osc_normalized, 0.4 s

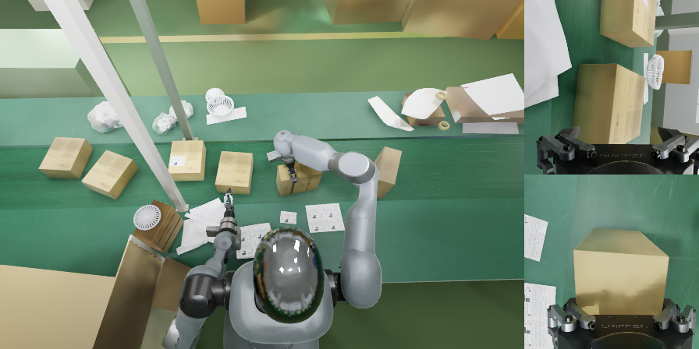R 579 -120 126, 3 -20 -98, 98 18 -1, 88. L 463 188 138, 90 1 -44, 44 5 90, 102. Camera -96 50 1336, 49 -1 -87, -3 -100 0

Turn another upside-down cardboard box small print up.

[0.003, -0.005, 0.126, 0.001, 0.004, 0.002, 0.06, 0.000, 0.000, 0.000, 0.000, 0.000, 0.000, -1.00]
